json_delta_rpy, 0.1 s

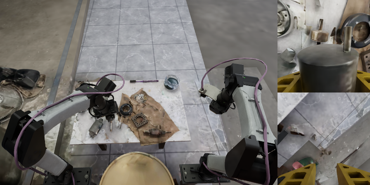R 248 -374 182, 22 -6 -97, 74 -64 21, 25. L 277 126 102, 21 -12 -97, 20 -96 17, 49. Camera -122 -24 846, 57 0 -82, -3 -100 -2

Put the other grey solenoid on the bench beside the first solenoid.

{"left": {"position": {"x": -0.5, "y": 9.8, "z": 0.8}, "rotation": {"roll": 0.3, "pitch": -0.2, "yaw": -0.3}, "grip": 0.06}}
